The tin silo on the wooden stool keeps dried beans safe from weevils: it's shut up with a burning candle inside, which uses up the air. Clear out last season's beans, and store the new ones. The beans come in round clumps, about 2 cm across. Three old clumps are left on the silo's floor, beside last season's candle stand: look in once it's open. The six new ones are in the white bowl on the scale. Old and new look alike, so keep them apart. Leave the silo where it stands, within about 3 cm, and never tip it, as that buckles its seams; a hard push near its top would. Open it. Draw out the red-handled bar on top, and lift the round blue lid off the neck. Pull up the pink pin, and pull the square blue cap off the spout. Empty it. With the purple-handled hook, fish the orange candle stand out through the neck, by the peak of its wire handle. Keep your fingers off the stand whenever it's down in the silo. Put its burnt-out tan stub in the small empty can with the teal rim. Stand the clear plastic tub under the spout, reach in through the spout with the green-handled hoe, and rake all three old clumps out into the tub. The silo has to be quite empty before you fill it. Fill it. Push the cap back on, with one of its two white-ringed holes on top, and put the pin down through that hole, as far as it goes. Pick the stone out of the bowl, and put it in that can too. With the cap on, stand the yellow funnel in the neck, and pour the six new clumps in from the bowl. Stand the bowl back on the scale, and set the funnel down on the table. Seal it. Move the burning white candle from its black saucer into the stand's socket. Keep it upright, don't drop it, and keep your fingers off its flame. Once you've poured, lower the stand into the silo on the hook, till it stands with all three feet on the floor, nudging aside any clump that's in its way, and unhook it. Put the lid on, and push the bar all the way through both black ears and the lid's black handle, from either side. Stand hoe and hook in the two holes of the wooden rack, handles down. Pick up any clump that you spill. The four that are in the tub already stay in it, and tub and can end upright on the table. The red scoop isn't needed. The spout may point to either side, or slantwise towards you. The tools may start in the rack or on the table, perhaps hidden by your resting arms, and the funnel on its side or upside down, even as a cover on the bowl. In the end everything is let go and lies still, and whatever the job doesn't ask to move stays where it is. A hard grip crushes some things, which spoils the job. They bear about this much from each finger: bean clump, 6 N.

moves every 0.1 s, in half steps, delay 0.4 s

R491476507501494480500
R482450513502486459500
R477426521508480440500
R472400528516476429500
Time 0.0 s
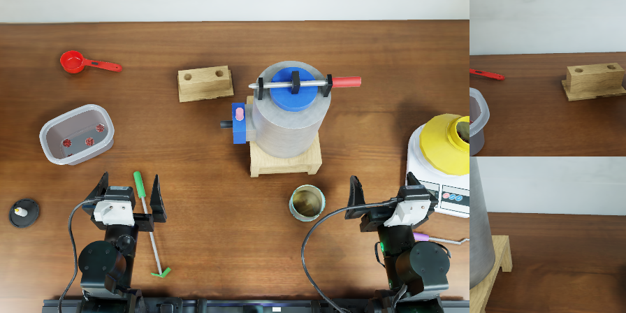C569 R569675310494511599600500506095 L451678311503512599600500497095

R470408532519474423500
R470422534519474419500
R471432536523476416460
R473436538525476416460
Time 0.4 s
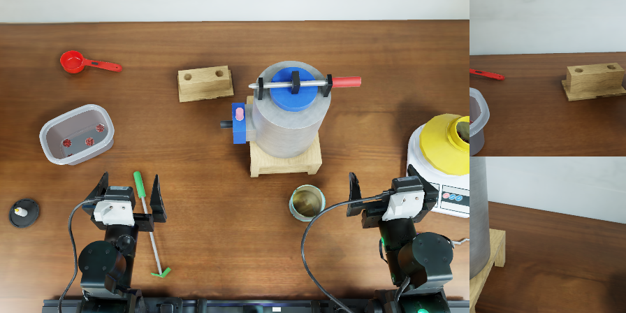C569 R567669313491514599597478512095 L451678311503512599600500497095

R473442540527476415466
R474446542527478415484
R474454544529478417493
R476458546533480417500
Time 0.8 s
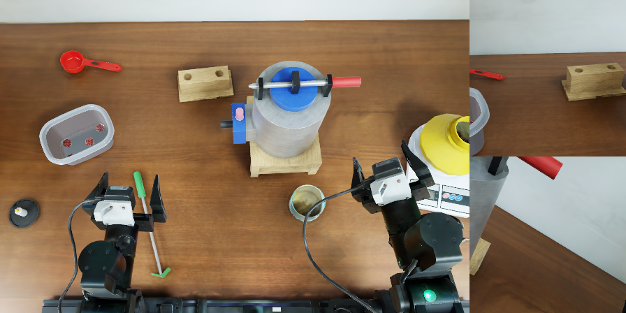C569 R563661320485512598579441519056 L451678311503512599600500497095

R472466546533480417500
R470472549533482419500
R470476545532482427500
R467480541531484433500
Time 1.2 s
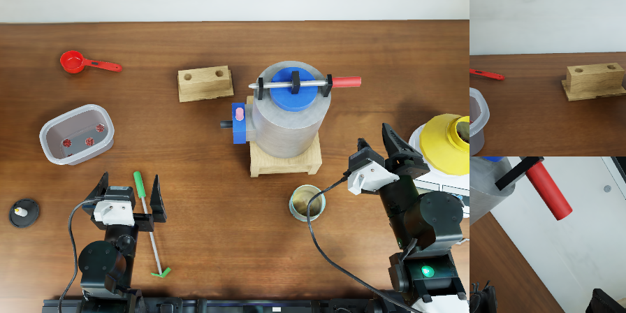C569 R560657327479508598547414517040 L451678311503512599600500497095

R475480526524488454500
R482474513516492471500
R487470506512494486500
R489468506511494492500
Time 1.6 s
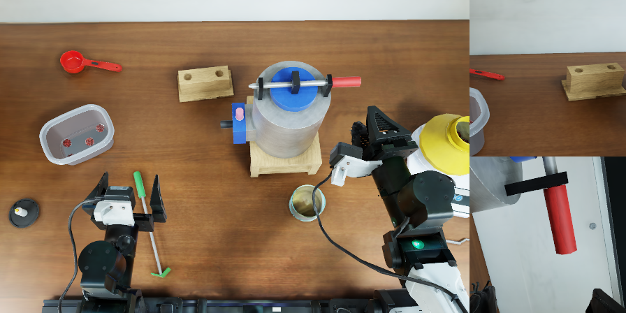C569 R557658334474505596512401508040 L451678311503512599600500497095

R491468505510496497500
R491468505510496499500
R493470507508496499500
R493470507508496499500
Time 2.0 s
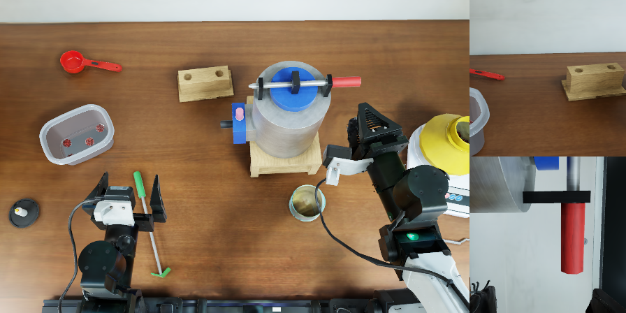C569 R556659335472505596500400505040 L451678311503512599600500497095

R493468507508496499500
R493470507508498501500
R493470507508498501500
R495472507508498501500
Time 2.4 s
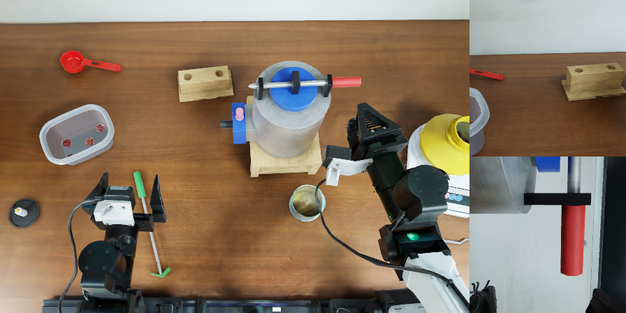C569 R555659335472505596499400505040 L451678311503512599600500497095

R495472507508498501500
R495472507508498501500
R495474507506498499500
R495474507506498499500
R495474507508498499500
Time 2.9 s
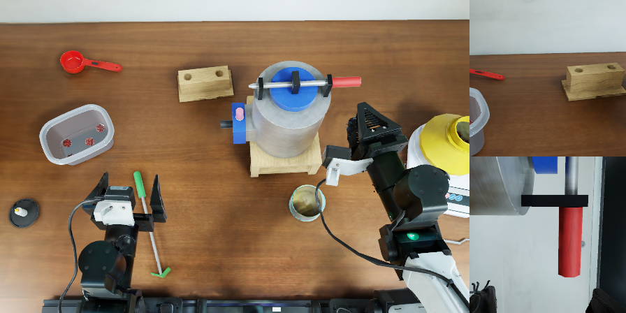C569 R555658335471504596499400504040 L451678311503512599600500497095

R493474507508498501500
R493474507506498501500
R495474505506498501500
R495474505506498501500
R495474505506498501500
R495474505506498501500
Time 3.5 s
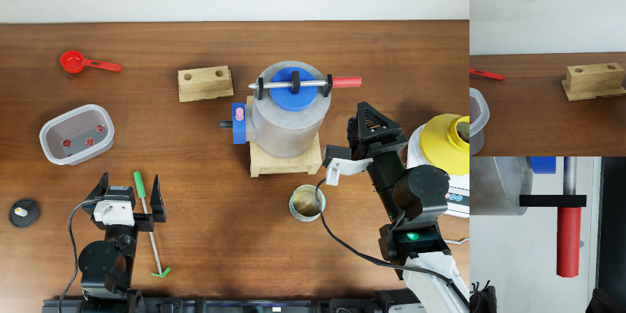C569 R555658335471504596499400504040 L451678311503512599600500497095

R495474505506498501500
R495478505506498499500
R494486503
R496494503
R496496501
R496496501
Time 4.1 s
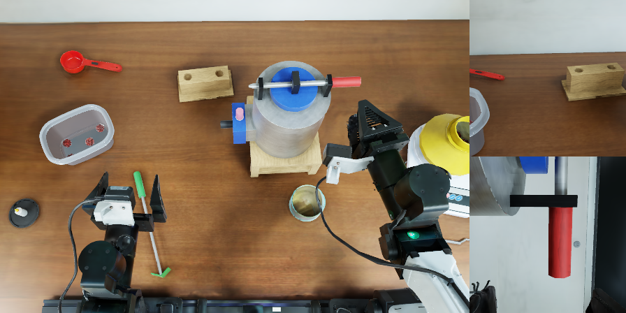C569 R555656336471502596499400502040 L451678311503512599600500497095

R498496502
R498496502
R498496502
R498496502
R498496502
R497494506
R494496513
R494496517
R494496517
R496496517
R496494517
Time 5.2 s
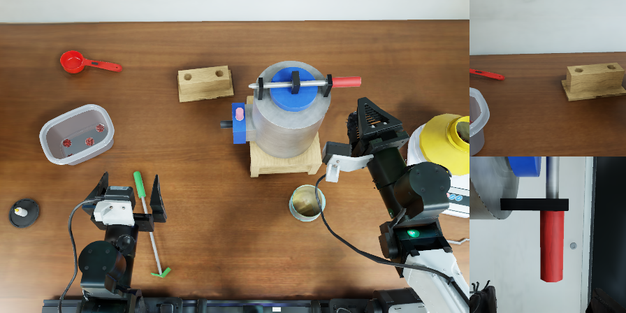C569 R554655337470502596499400502040 L451678311503512599600500497095

R498496512
R498498512
R498496514
R498496516
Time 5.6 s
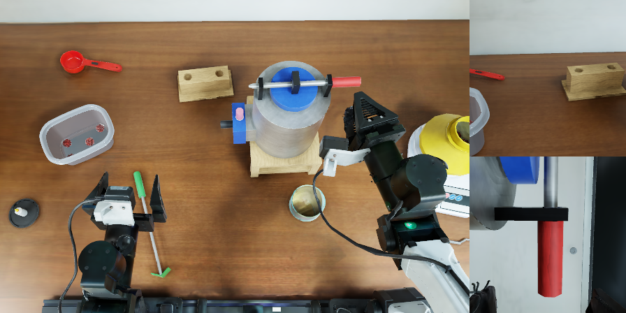C569 R553655340469502595499400502040 L451678311503512599600500497095

R499496518
R501496518502502500500
R501498520
R502498514
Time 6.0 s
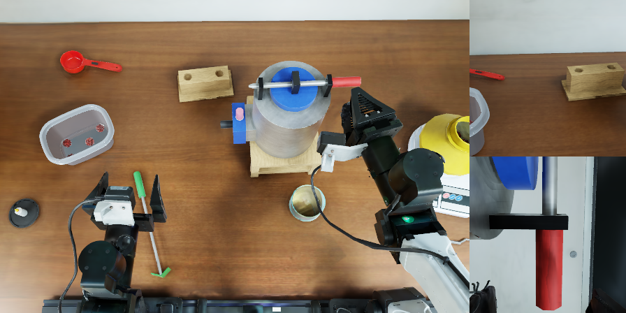C569 R552655342468502595499400502040 L451678311503512599600500497095

R502498514
R500496514
R499498518
R499498518
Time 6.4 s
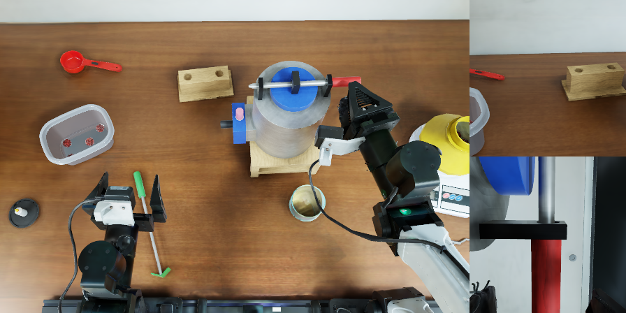C569 R551655344468502595499400502040 L451678311503512599600500497095

R501498518
R501498518
R504498514
R505498509
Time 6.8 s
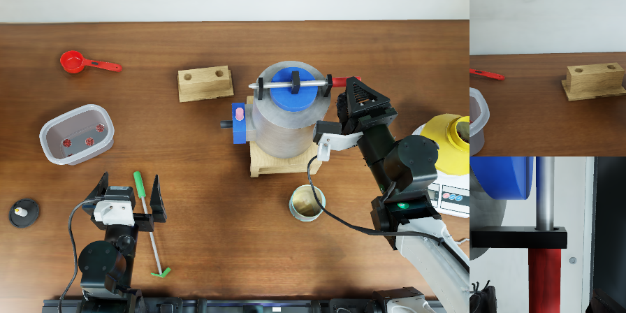C569 R550655347467502595499400502040 L451678311503512599600500497095

R507498505
R507498505
R506500503
R506500503
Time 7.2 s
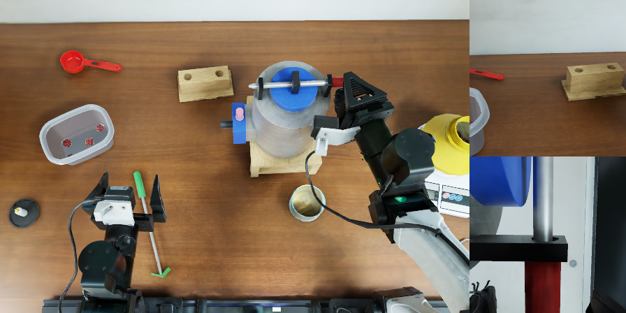C569 R549654348467502594499400502040 L451678311503512599600500497095

R506500503
R506500503
R506500503
R505500503
R503502504
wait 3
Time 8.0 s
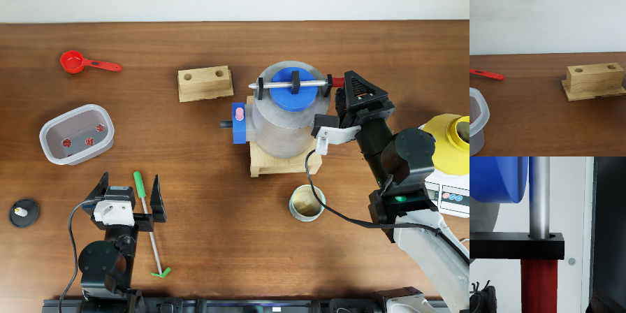C569 R550654349469501595499400501040 L451678311503512599600500497095

hold
R500498500500500500460
R500498500500498500460
R500500500500498500484
R500500500500498500484
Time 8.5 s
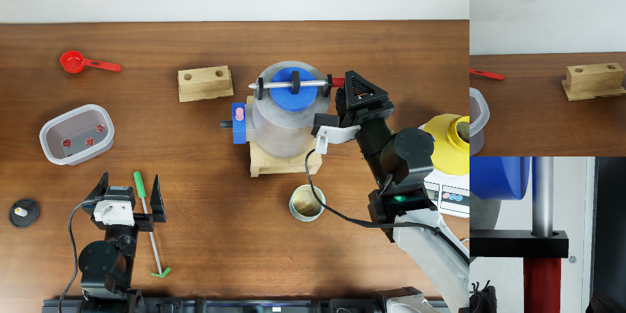C569 R550654349469501595499400501040 L451678311503512599600500497095

R500500500500498500484
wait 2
R506500499
R512500500
R512500500
R516500500
R518500499
R518500499
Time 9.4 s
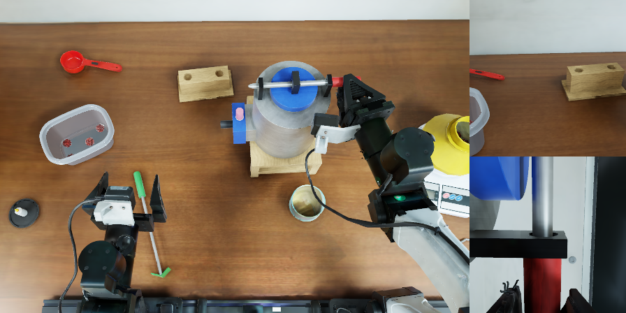C569 R550654349469501595499400501017 L451678311503512599600500497095

R518500499
R518500499
R518500499
R518500499
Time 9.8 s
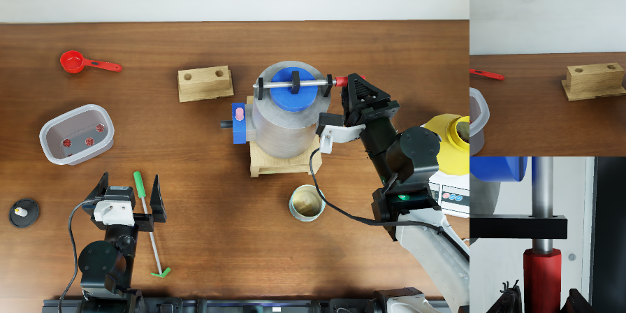C569 R553654349469501595499400501017 L451678311503512599600500497095

R518500499
R516500500
R518500499
R518500499
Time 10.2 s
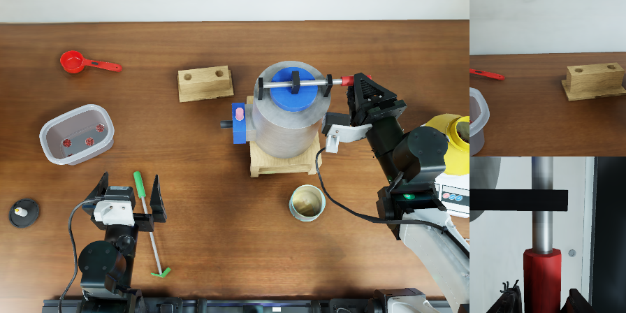C569 R555654349469501595499400501017 L451678311503512599600500497095

R518500499
R518500499
R518500499
R518500499
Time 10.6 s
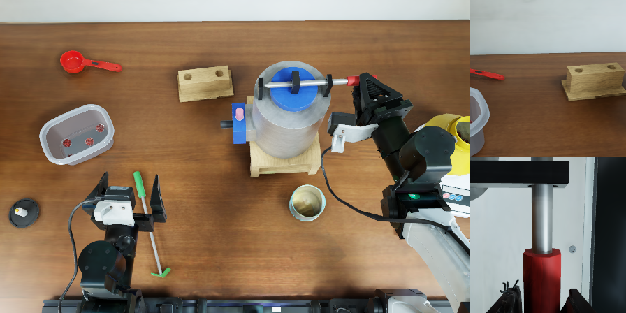C569 R558654350469501595499400501017 L451678311503512599600500497095

R518500499
R518500501
R518500499
R518500499
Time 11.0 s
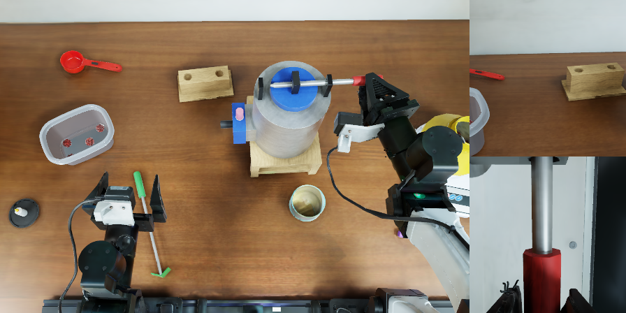C569 R561654350469501595499400501017 L451678311503512599600500497095

R520500501
R518500499
R518500499
R520500499
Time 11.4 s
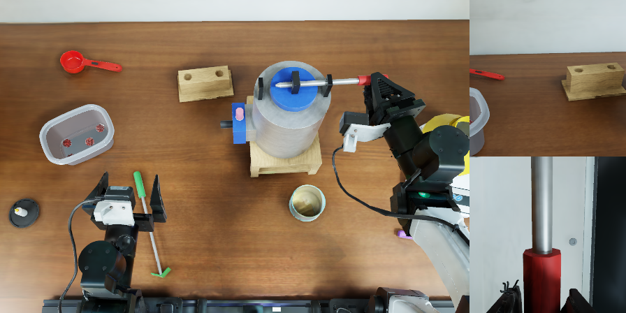C569 R563654350469501595499400501017 L451678311503512599600500497095

R518500501
R520500501
R520500501
R520500499
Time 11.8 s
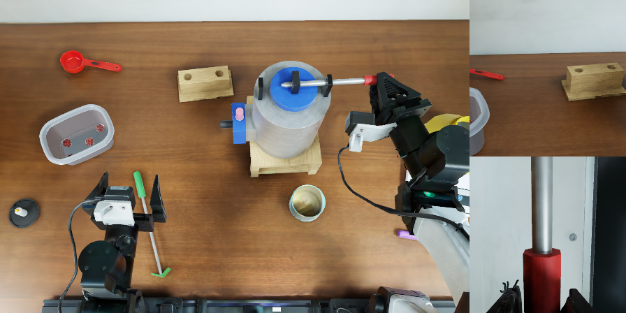C569 R566654350468501595499400501017 L451678311503512599600500497095

R520500499
R522500499
R520500499
R518500499
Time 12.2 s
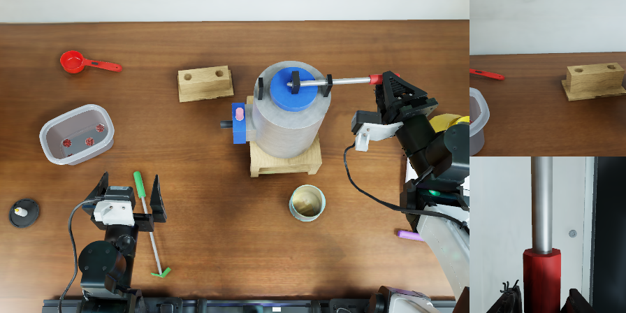C569 R568654350468501595499400501017 L451678311503512599600500497095

R518500499
R520500499
R520500501
R520500501
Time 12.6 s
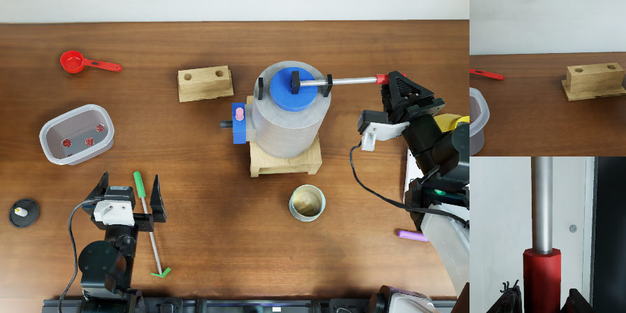C569 R571654350468501595499400501017 L451678311503512599600500497095

R520500499
R522500499
R522500499
R520500499
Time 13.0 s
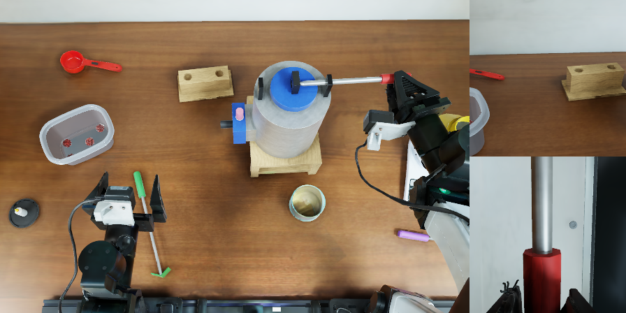C569 R573654351468501595499400501017 L451678311503512599600500497095

R520500499
R520500499
R520500499
R520500499
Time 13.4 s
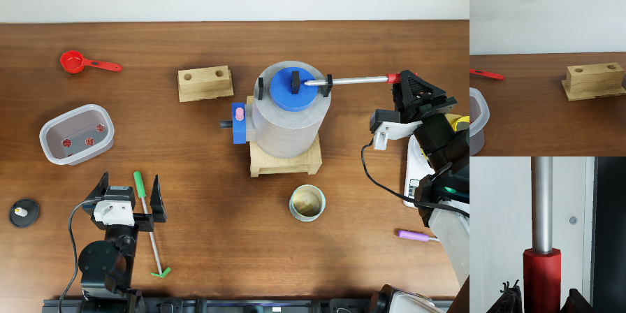C569 R576654351468501595499400501017 L451678311503512599600500497095

R520500499
R520500499
R520500499
R522500499
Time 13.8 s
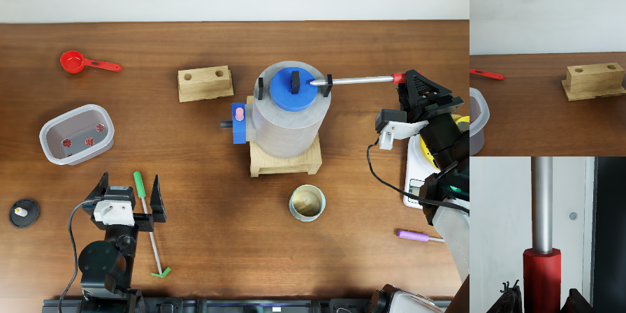C569 R578654351468501595499400501017 L451678311503512599600500497095

R520500499
R520500499
R522500499
R522500499
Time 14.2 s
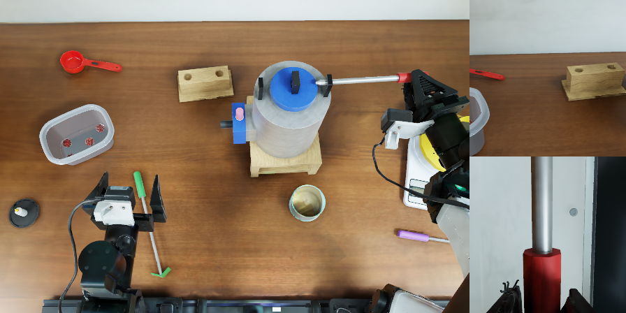C569 R581654351468501595499400501017 L451678311503512599600500497095

R522500499
R522500499
R520500499
R520500499
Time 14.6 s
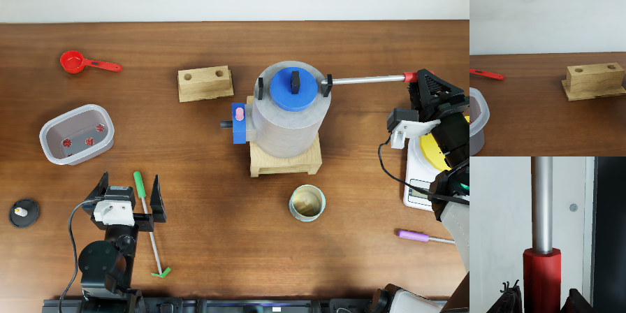C569 R584654351468501595499400501017 L451678311503512599600500497095

R520500499
R518500497
R518500497
R518500497
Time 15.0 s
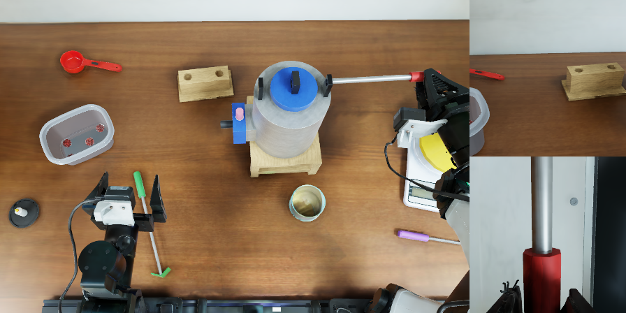C569 R587654352469501595500400501017 L451678311503512599600500497095

R518500497
R512502496
R506500497
R504500497
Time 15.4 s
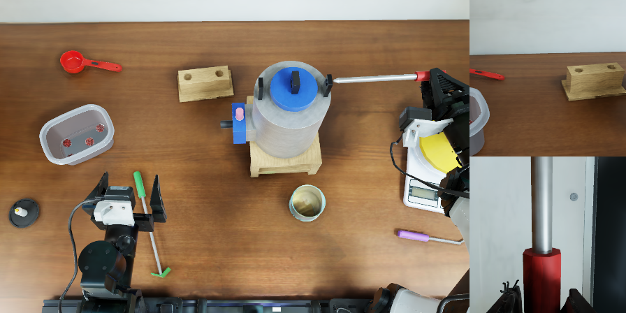C569 R589654352469501595500400501017 L451678311503512599600500497095

R506500497
R506502497
R506502497
R506502497
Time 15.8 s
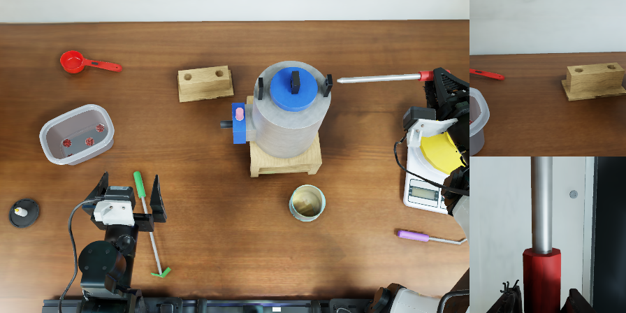C569 R590654352468501595499400500017 L451678311503512599600500497095

R506500497
R506500497
R504500497
hold
hold
R504502497
R504502497
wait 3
R518520496481508511490
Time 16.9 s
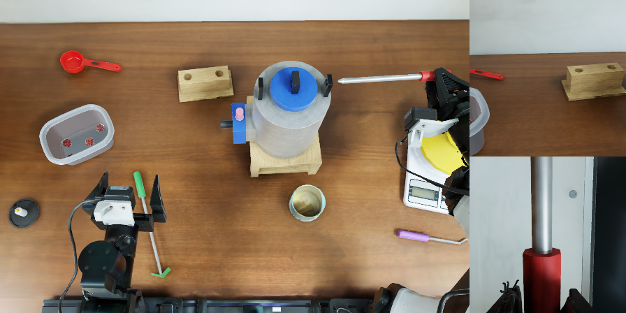C569 R591654352468501595499400500017 L451678311503512599600500497095

R533540491464518519490
R534542485455528523490
R530520484456534518490
R522508485456538514490
R514510488454538515490
R506516487452540517490
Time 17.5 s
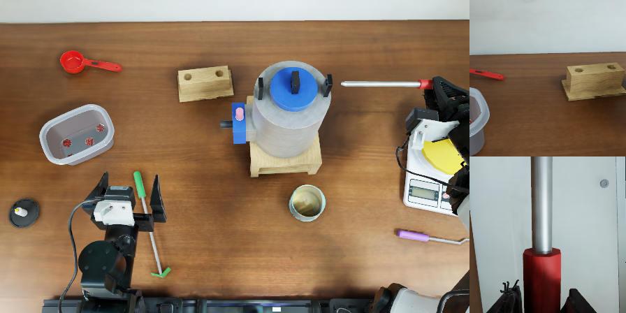C569 R594664350472519594512403523017 L451678311503512599600500497095

R500520488450540517490
R496524486448542519490
R492528487448544519490
R488544488445544522490
